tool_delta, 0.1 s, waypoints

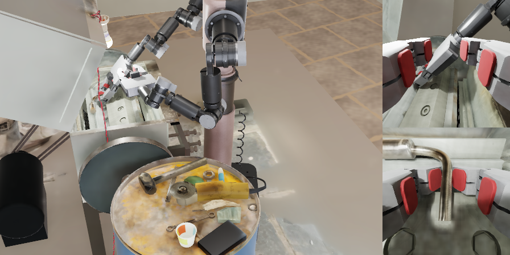R -485 1414 2068, -62 77 -14, -24 -2 97, 14. L -306 1183 1983, -36 17 92, 93 0 37, 57. Base. Head 14 58. Camera 1378, 0 61 79, 100 0 0

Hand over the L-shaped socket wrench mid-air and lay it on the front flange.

R505503495499500499501 L500500500500500500499 B500500499 E499501
